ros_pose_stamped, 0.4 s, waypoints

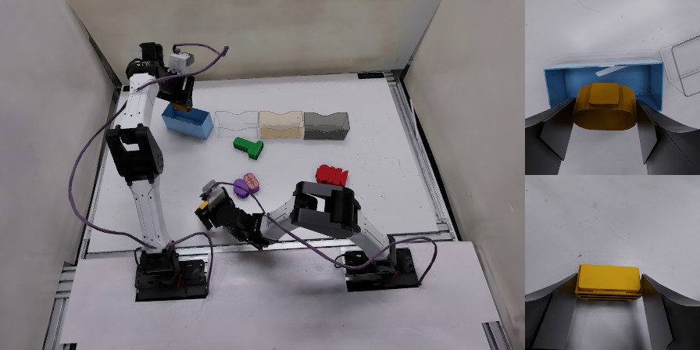R 203 201 43, 69 68 -26, 70 -71 0, 63. L 553 281 150, 53 -26 -81, -44 -90 0, 63. Camera -191 27 936, 48 -1 -88, -5 -100 -2
right_pose: {position: {x: 0.2026, y: 0.2005, z: 0.0429}, orientation: {x: -0.733, y: -0.302, z: -0.564, w: 0.230}}
right_gripper: {position: 0.0632}
left_pose: {position: {x: 0.5530, y: 0.2812, z: 0.1497}, orientation: {x: 0.926, y: -0.215, z: 0.300, w: 0.072}}
left_gripper: {position: 0.0631}

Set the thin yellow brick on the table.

right_pose: {position: {x: 0.2070, y: 0.1988, z: 0.0305}, orientation: {x: -0.733, y: -0.292, z: -0.574, w: 0.217}}
right_gripper: {position: 0.0476}
left_pose: {position: {x: 0.5666, y: 0.2923, z: 0.1499}, orientation: {x: 0.930, y: -0.196, z: 0.311, w: 0.031}}
left_gripper: {position: 0.0477}
